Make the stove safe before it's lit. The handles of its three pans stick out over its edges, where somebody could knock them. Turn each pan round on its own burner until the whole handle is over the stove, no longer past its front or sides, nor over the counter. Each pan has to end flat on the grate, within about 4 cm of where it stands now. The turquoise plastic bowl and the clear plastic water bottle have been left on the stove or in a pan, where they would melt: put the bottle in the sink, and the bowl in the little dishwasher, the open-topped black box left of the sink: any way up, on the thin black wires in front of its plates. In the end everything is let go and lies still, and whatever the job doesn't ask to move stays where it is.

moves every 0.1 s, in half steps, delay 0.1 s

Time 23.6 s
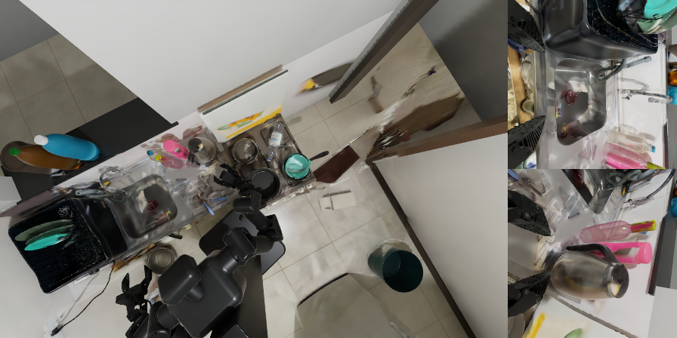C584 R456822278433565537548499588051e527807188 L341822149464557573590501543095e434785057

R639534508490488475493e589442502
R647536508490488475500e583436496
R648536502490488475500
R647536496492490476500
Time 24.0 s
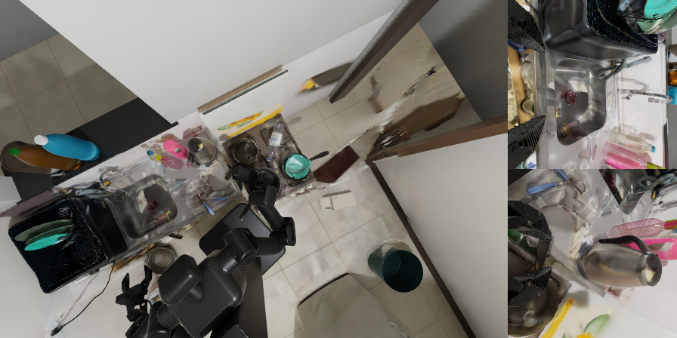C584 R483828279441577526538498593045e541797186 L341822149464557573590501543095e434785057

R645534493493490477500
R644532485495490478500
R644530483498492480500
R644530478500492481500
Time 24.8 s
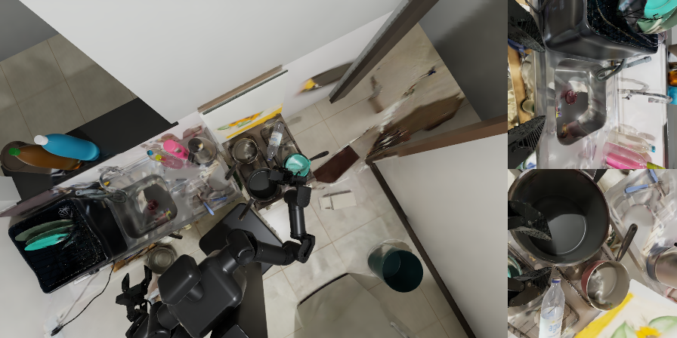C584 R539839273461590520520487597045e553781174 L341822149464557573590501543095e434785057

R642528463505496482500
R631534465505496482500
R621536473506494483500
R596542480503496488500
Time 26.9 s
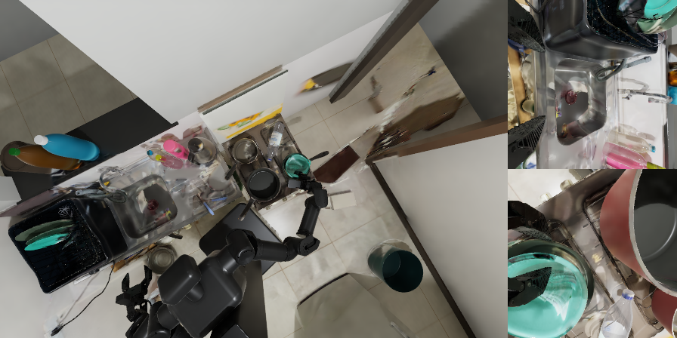C584 R571873269477594525511477597045e554782182 L341822149464557573590501543095e434785057

hold
hold
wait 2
R500500500500500500460 L500500500500500500460
R500500500500500500460 L500500500500500500460
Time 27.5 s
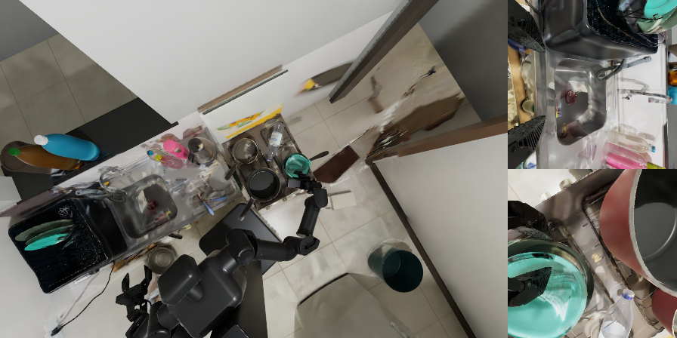C584 R571873270477594525511477597036e554782182 L341822149464557573590501543092e434785057

R500500500500500500465 L500500500500500500460
R500500500500500500483 L500500500500500500468
R499502497500500500493 L500500500500500500484
R499502497500500500493 L500500500500500500493
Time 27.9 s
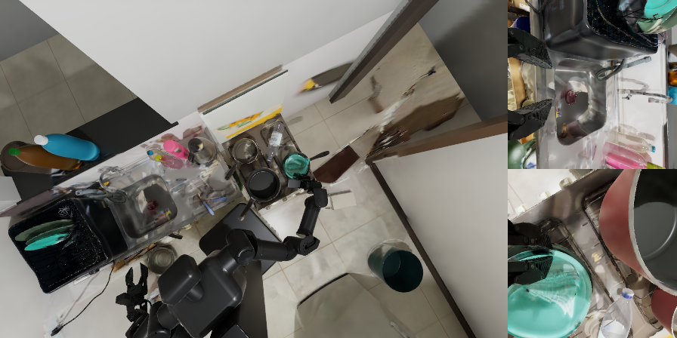C584 R571873270477594526510476597007e554782182 L341822149464557573590501543048e434785057

R501502498500500500493
hold
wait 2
R498480499
R496458500501500503493
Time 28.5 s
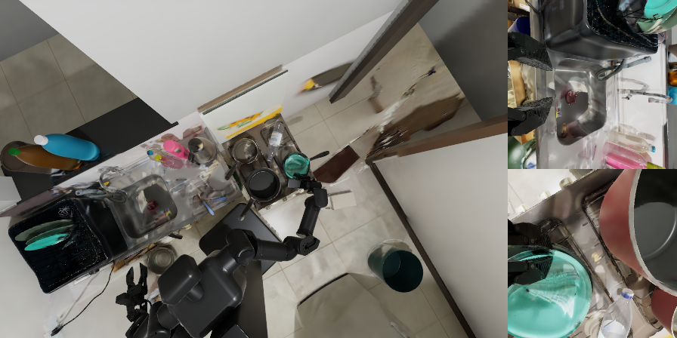C584 R570872269476594525510477597007e554782181 L341822149464557573590501543046e434784056

R482428510504496505493 Le486474477
R471412519505492503493 Le482466469
R445406531510486506493 L501502491492508502500
R426406538513482509493 L499492494488514504500
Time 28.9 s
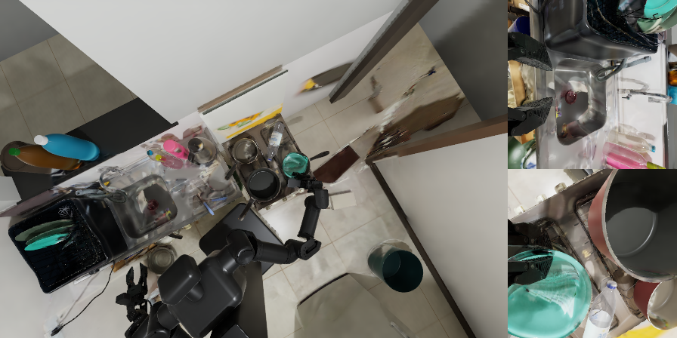C584 R563857272471592526506475597007e555780178 L341822149465558573591502541046e430780052

R408416544515478510493 L495490492480526509500e425448450
R397422550517476511493 L497490493476536511500e408434444
R388434550519474512493 L496496488473546513500
R385440550521474511493 L494496487471552515500
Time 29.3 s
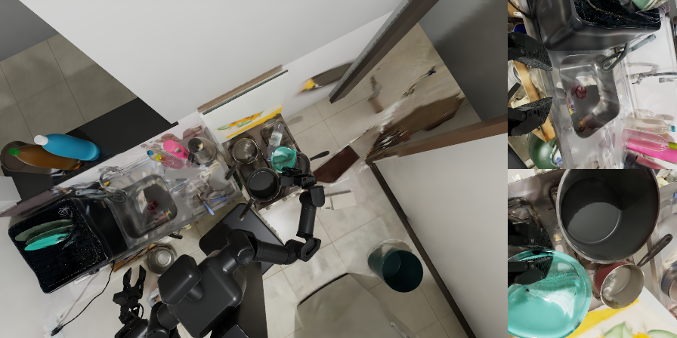C584 R543842281459586530493465593007e555780179 L341821147479568570598514516046e416772045

R378452531518470509493 L496498491474554514500
R371458517517468506493 L502498497480556513500
R370470496512466503493 L512498510481556514500
R372480478510466499493 L520496525483556515500
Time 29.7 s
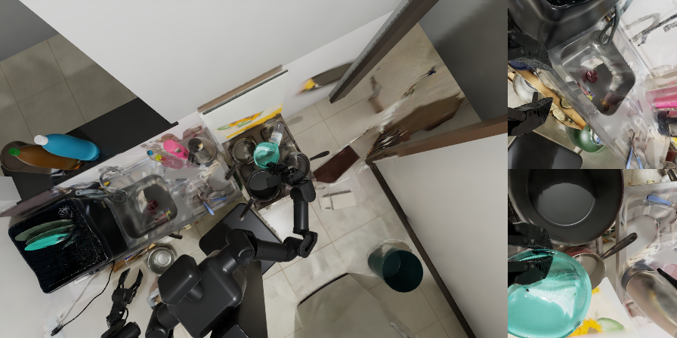C584 R518835284449581529476455586007e554782181 L341821144497579561593524473046e399761042

R377490459508464498493 L536492544485558516500
R380496447506464499493 L542492553486558517500
R387506435502464497493 L558490570489560517500
R390510427500464496493 L564488579491560518500
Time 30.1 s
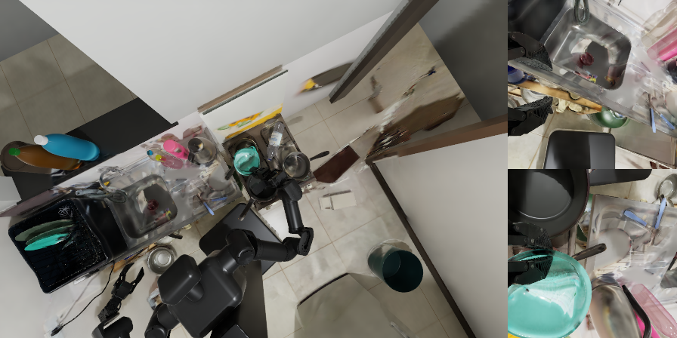C584 R494835274445582518454453575007e553784181 L347819152507587548570530435046e380755046

R395516419499464494493 L575488588491562518500
R398518414496464495493 L583488593489562517500
R399518412497464498493 L590488600488562516500
R397518413497466498493 L595488603489564514500
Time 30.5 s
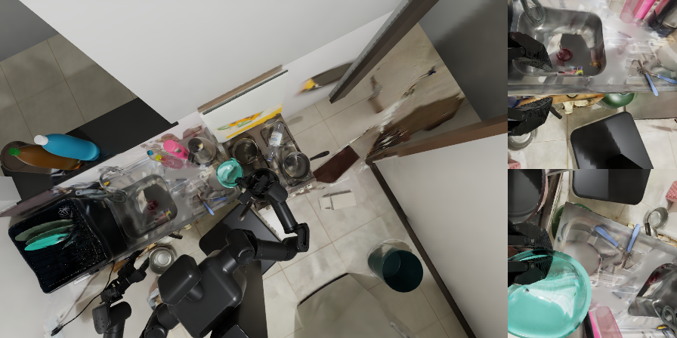C584 R474840256446584503435456562007e552785183 L359817169511593534533529410046e355748063

R391516414497468501493 L597490604490562512500
R387512414499470502493 L594492602488560511500
R386510415499474502493 L598496603486562510500
R383506416498474503493e476530549 L602500605486562508500
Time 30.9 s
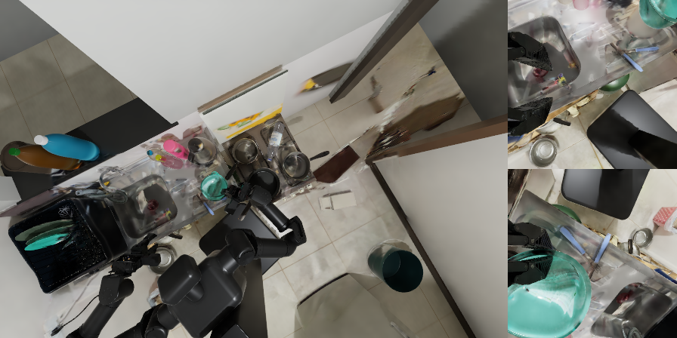C584 R453845239448585491424459549007e549790188 L375815189510597520490521403046e336738099

R385502424497478505493e468536551 L602508600486560503500
R389500429498482503493 L600514597487558501500
R402496442500488504493 L591526577488548497500
R412490451501492506493 L581532563489538495500
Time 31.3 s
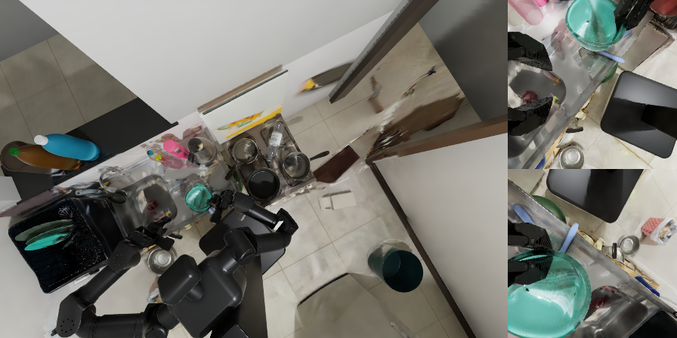C584 R432847225449584483419459541007e541797195 L389816208508599507452510413046e335732132

R434492465 L563540538493524493500
R448490474 L554542520495514492500
R471492489 L542530501495508490500
R488492497 L537516498498506489500
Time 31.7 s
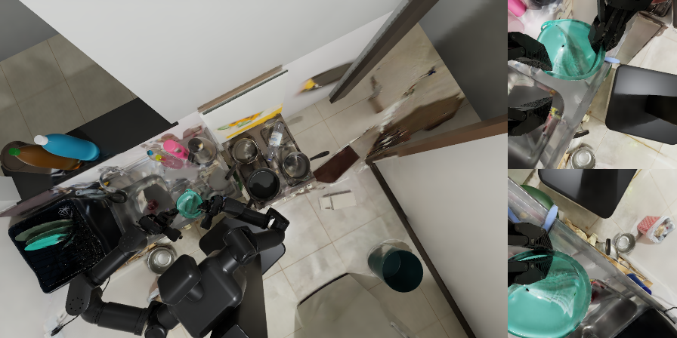C584 R422846219448584483419458540007e534803196 L394822214508600502443506418046e339734145

R499496502 L533508497499502490500
L534508495496502491500
L534508495496504491500
L534506495499504490500
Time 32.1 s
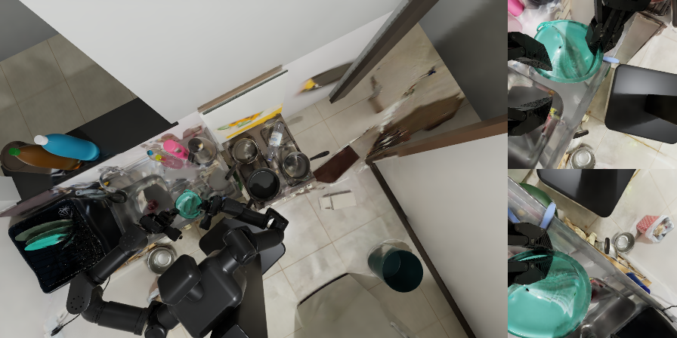C584 R422846219448584483419458540007e534804196 L395822214509600502442507419046e339734146

L523504498500502493500
L514502497
L508502498
L504500500
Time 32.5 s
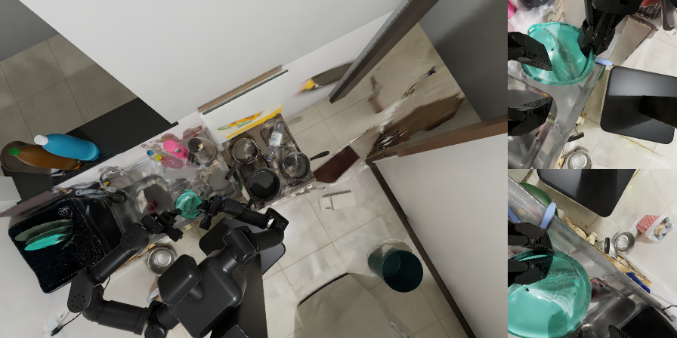C584 R422846220448583483419457540007e534804196 L398823214512599501442508419046e340735146

hold
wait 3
L500516500498500503500
L501532498497498505500
L502554497
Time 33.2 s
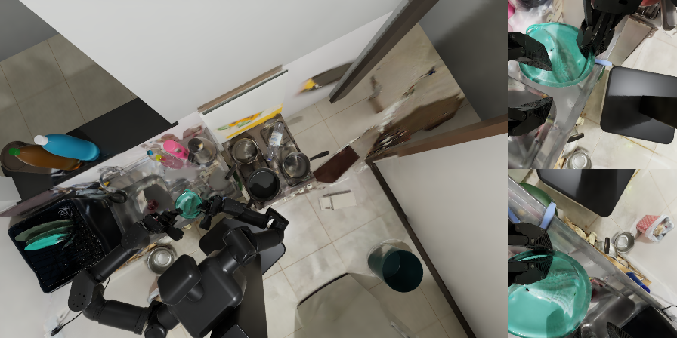C584 R422846220448583483419457540007e534804196 L398826214510599501442507419046e340736148

L502566497
L503558495
L502546497
L500532500
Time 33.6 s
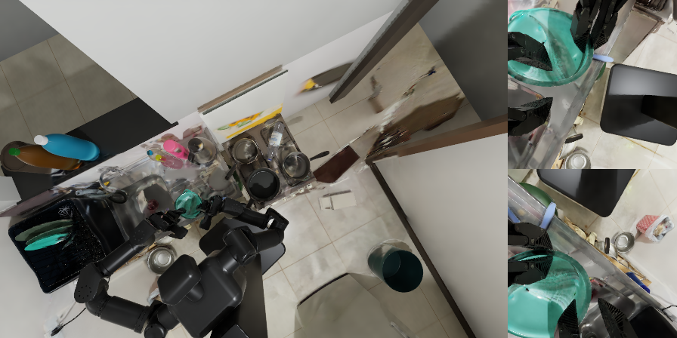C584 R422846220448583483419457540007e534804196 L399836214510599501442506419046e341740151

L499526497
L498514499
L498506499
L497502501
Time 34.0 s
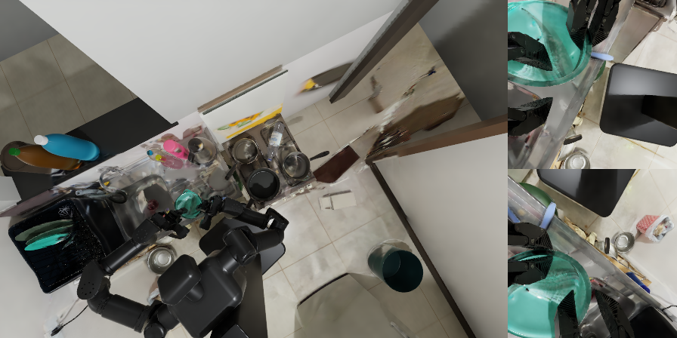C584 R422846220448583483419457540007e534804196 L400839213510599500442506419046e342742151

hold
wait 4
L497500501499500502460
L499500502500500500460
L500500500500500500463
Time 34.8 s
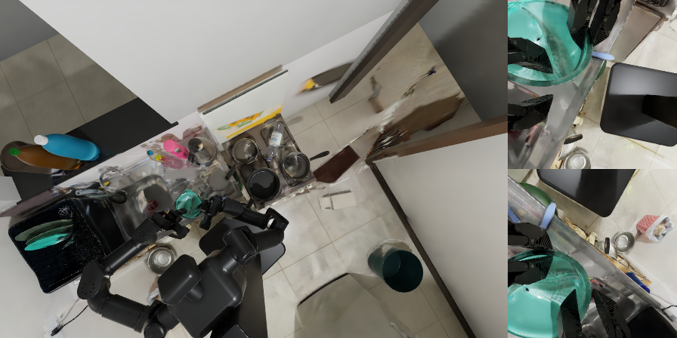C584 R422846220448583483419457540007e534804196 L399840213510600500442506419017e342742152

L498500499500500500482
L498500499499500502492
L498500499499500502492
L498500499500500500492
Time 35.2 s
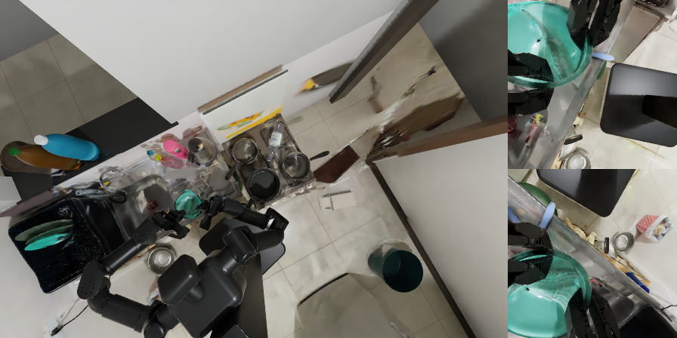C584 R422846219448583483419457539007e534803196 L400840214510600500442506419009e342742152

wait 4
R502500501500500500540
R502500501500500500540
R502500501498500499540
R501498498498500499530
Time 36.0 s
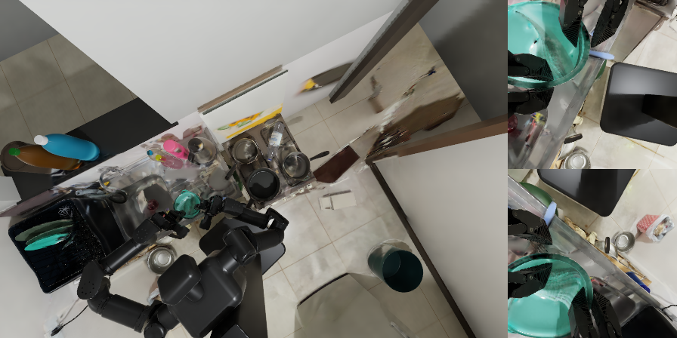C584 R422846220448584483419458540043e534803196 L399840213510600500442505419007e342742151

R510482504500500500518
R516466508500500500510
R532446513 L485490490
R541430517 L471482479502500501493
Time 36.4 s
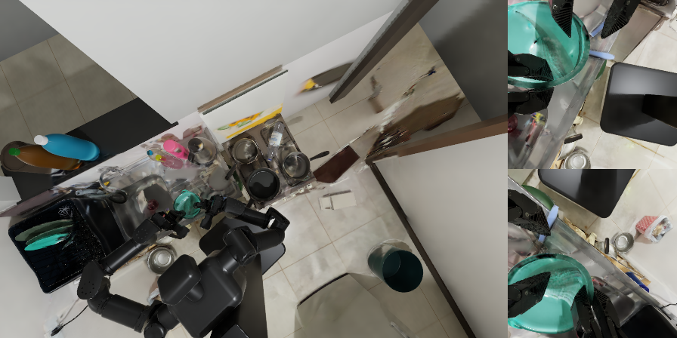C584 R425839221448583482419458540061e536801197 L398839213510600500442506419007e340741149

R553436532506500499500 L446468461501496503493
R560450540510500499500e547458511 L434458444501494503493
R579468558514502497500e559444500 L416448435503488502493
R595480570518502495500 L409442428503482502493
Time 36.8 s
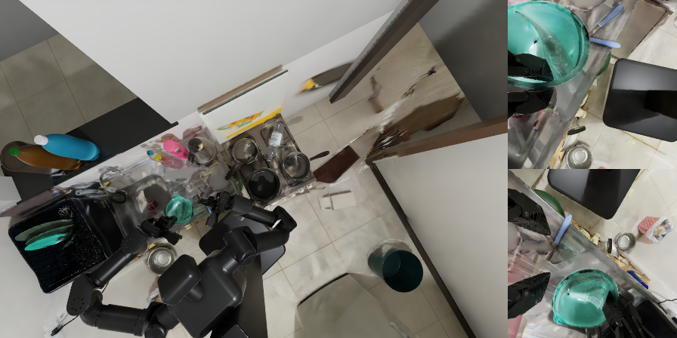C584 R437828229448584487419455537061e544795197 L385831203508600502446506416007e335737133

R608492580520502491500 L404440427505474503493
R612502585520504491500 L407440427505472503493
R612508588520506494500 L408442429508470503493
R613512586520506494500 L410442433510466504493
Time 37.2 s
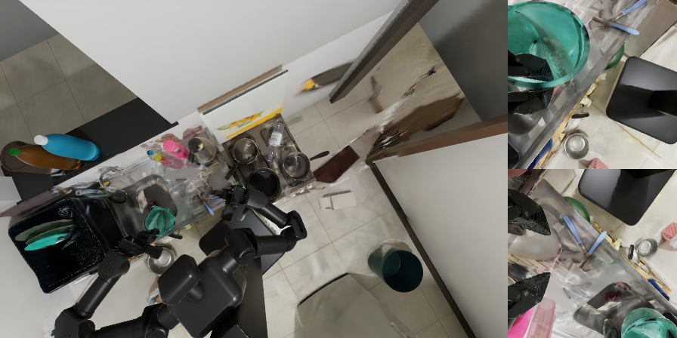C584 R458827246451587501417453530061e552786192 L364819188505600507464508407007e334735105

R612516585519506493500 L412446434508464503493
R609518586520504494500 L414446438511462502493
R611518587520504494500 L417448440512460500493
R612518585519506493500 L419448441512460500493
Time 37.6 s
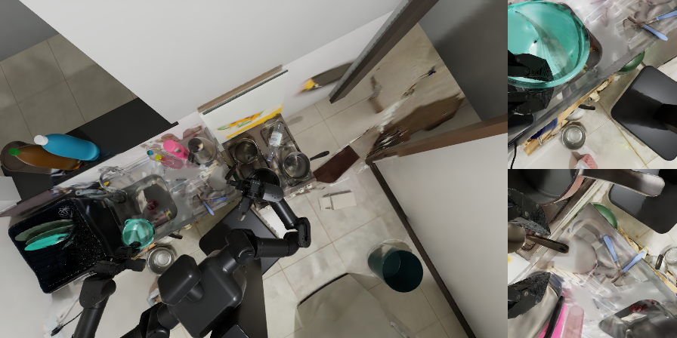C584 R480830263455588515415452523061e555782189 L346808174500599513491513401007e341740080

R611520583517506492500 L417448445512460500493
R609518581517506492500 L413448447514460500493
R609518581516506489500 L412450449513460499493
R609520579516506486500e503494525 L411450446511460498493
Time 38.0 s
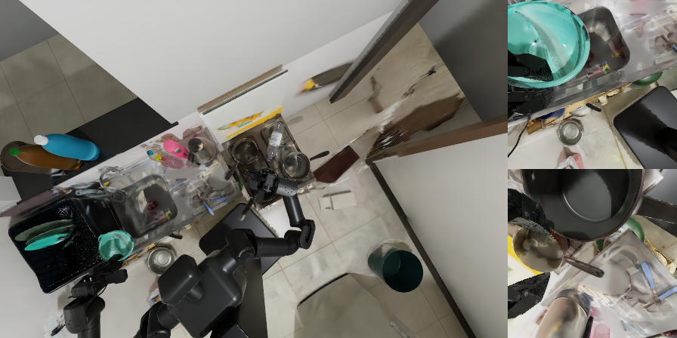C584 R503835280462588527412456520061e555781191 L329799162496598521519521404007e349747066

R605524567512508484500e505492522 L407450448509458496493
R602526553507512481500 L404452450509458494493
R586536533501514477500 L401454458507462493493
R571542522496514476500 L399456462504462493493
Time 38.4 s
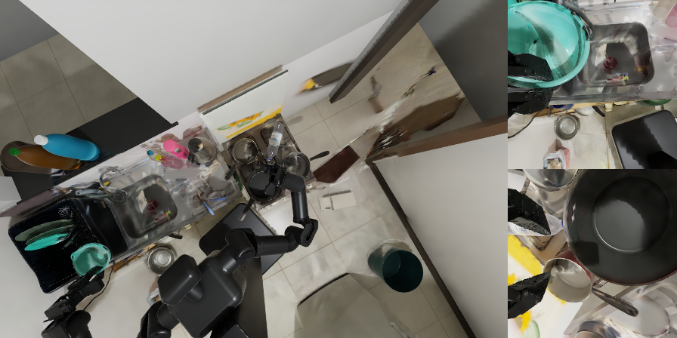C584 R525841291478591535408469525061e555780195 L309789152493597524546525415007e352748063

R549562519496510481500 L403464474497468493493
R534576524497508486500 L407472486494472491493
R513578525497506493500 L415490496489478491493
R502572527499504497500 L422506500488480490493
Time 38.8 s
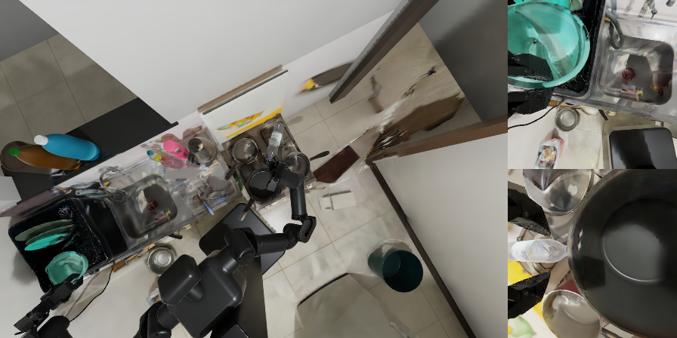C584 R534856295492594533407481532061e554783199 L289783148493598519564519426007e346742070

R493558522 L440530502488484492493
R492544516 L451546499490488494493
R494522510e499496513 L469568497492492495493
R495506504e503494507 L479578499493494496493
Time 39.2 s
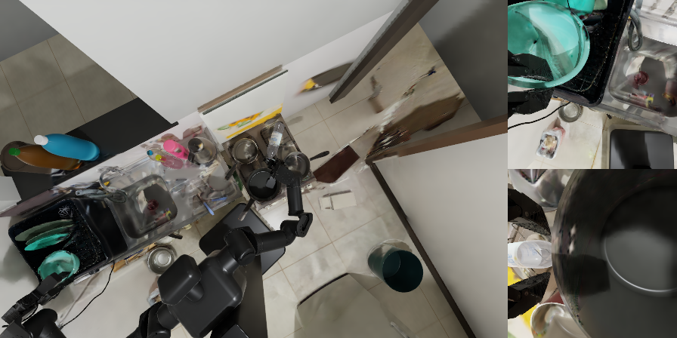C584 R533865299492594534407480532061e551785202 L278791149496599513572512431007e341738078

L492574497495498497493
L498564496
L502554497
L505548496
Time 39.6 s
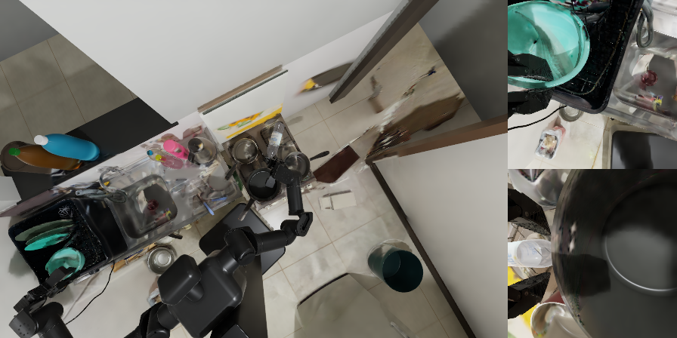C584 R533865299492594534407481532061e552784203 L277804148496599511573510432007e340739080

L506536499
L506528499
L504516500
L504508500
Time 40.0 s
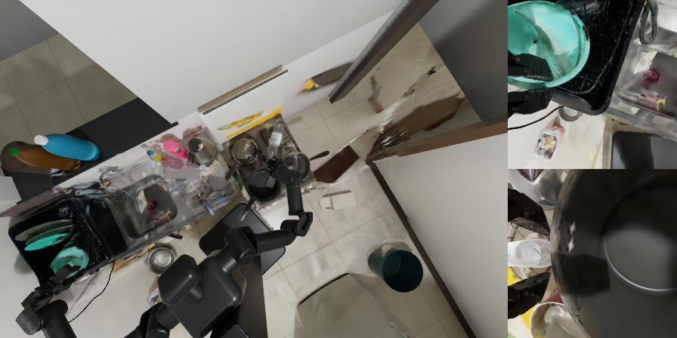C584 R533865299492594534407480532061e552784203 L277809148497599511573510432007e340740080

L503504502
L502502501
hold
hold
hold
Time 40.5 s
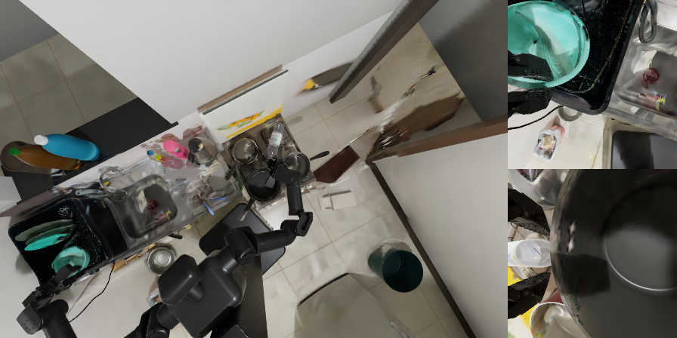C584 R533865298492594534407480532061e552785203 L277809148497599511572510432007e340740080

hold
R498512506 L500500500501500498533
R497524512498500499500 L500498500501500498533
R494538517 L501498498500500500527
R493548522 L501498498500500500512
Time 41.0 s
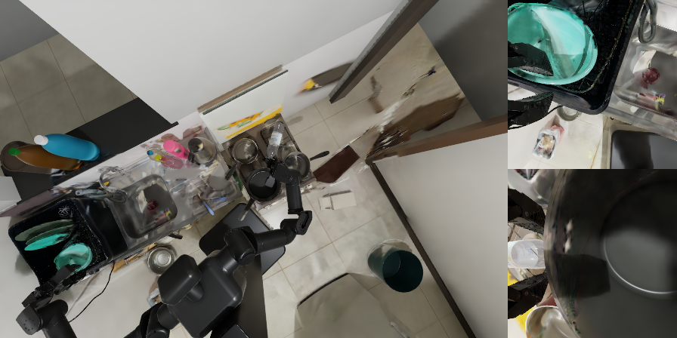C584 R533870300493594533407481532061e551785205 L277809148497599511572509432036e340740080

R493548519 L501480498
R494540517 L500462496
R495530516 L505442492
R495524511 L512432484
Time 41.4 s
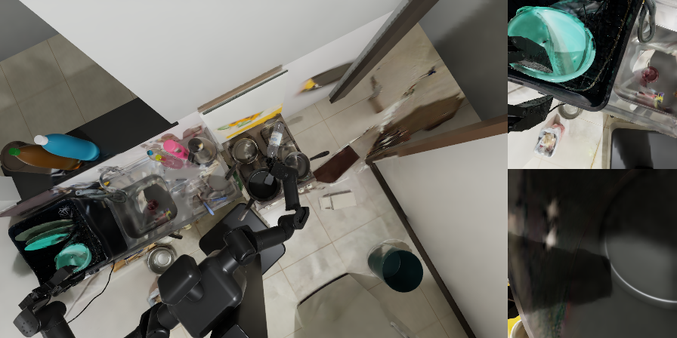C584 R532879303492594533407481532061e548787209 L278803146498599510572508432039e341740078

R496518510 L528434475
R496514510 L540442466
R497506508 L540458466
R500500504 L534466472
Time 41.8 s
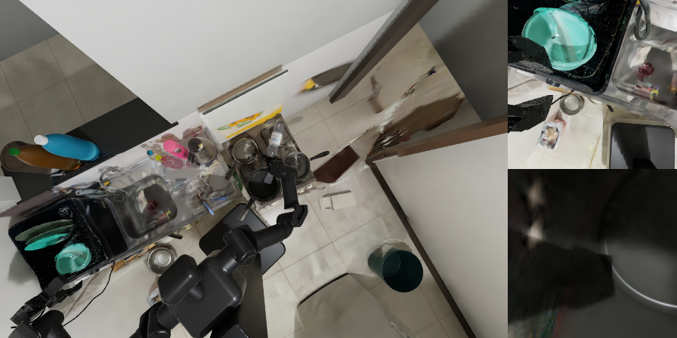C584 R532882304492594533407481532061e547788211 L285792140498599510573509432039e345741072

R501500503 L519482486
L506492499
hold
hold
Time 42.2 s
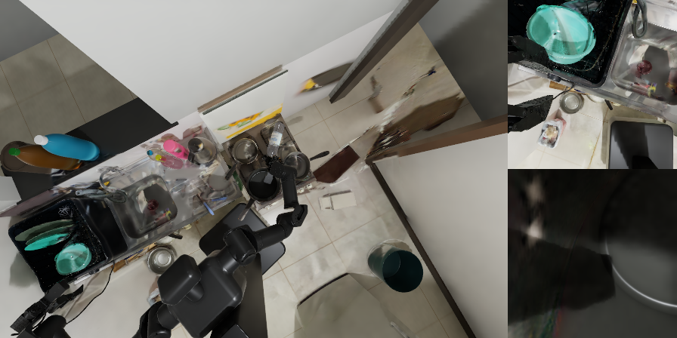C584 R532882304492594533407481532061e547788211 L288790138498599511572509432039e347743069

hold
hold
R499500502500500500460
R499500502500500500460
R500500500500500500460
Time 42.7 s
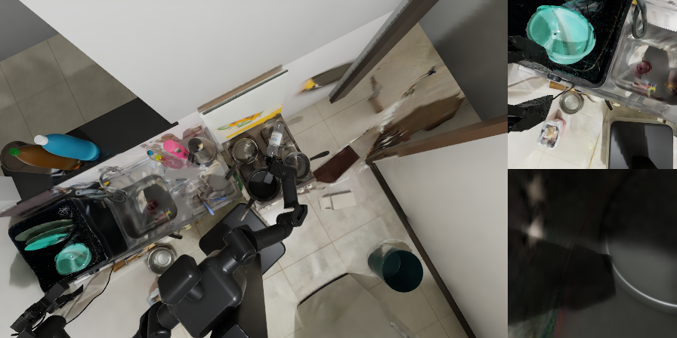C584 R532882305492594533407481532035e547788211 L288790138498599511572509432039e347743069

R500500500500500500464
R500500500500500500468
R500500500500500500468
R500500500500500500468
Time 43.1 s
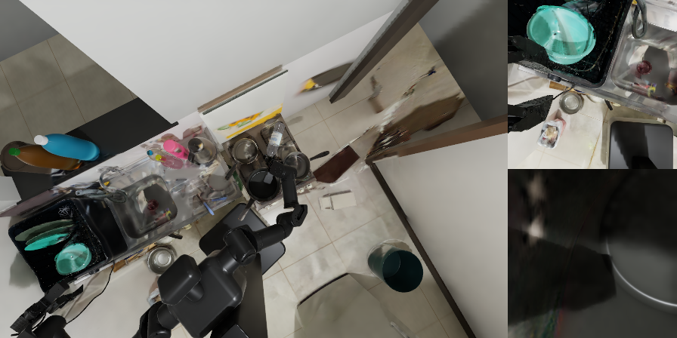C584 R532882305492594533407481532032e547787211 L288790138498599511572509432039e347743069

R498480499
R498458499
R490428496500502504490
R483410489497504505490
R465394480496504510490
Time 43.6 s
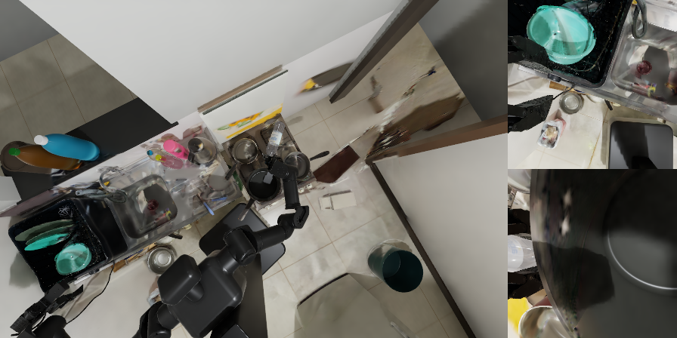C584 R529869303491595531408480534032e549786209 L288790138498599511572509432039e347743069

R448386469493506515490
R438392460492508516490e518484476
R428402457491508518490e518484476
R419416444485506519490
